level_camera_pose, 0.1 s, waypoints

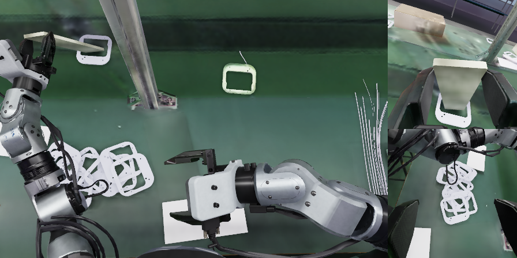R -15 442 26, -87 50 -1, -11 -18 98, 72. L -298 530 333, 2 11 99, 96 -29 1, 45. Camera 700, 3 97 26, 100 -3 0
R496611257413550499489482598072 L425632333502511599596471501045

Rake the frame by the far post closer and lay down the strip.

R496611256414550500489483598072 L425632326499512599595469505000
